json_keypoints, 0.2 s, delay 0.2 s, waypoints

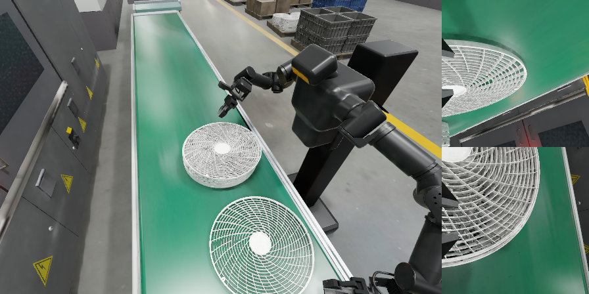R 360 -342 225, 66 3 -75, -11 -98 -14, 28. L 252 604 96, 82 -43 -37, 14 -47 87, 34. Camera 655 615 973, -20 -66 -72, -95 30 0
{"right": {"points": [281.1, -345.7, 315.5, 362.6, -318.3, 228.5, 357.2, -365.6, 221.8]}, "left": {"points": [153.3, 655.7, 140.5, 256.0, 591.2, 120.0, 248.3, 616.4, 73.0]}}

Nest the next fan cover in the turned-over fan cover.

{"right": {"points": [281.5, -346.0, 315.9, 362.7, -318.6, 228.5, 357.2, -365.6, 221.8]}, "left": {"points": [161.5, 637.4, 191.2, 260.0, 569.6, 162.2, 252.5, 599.7, 117.5]}}
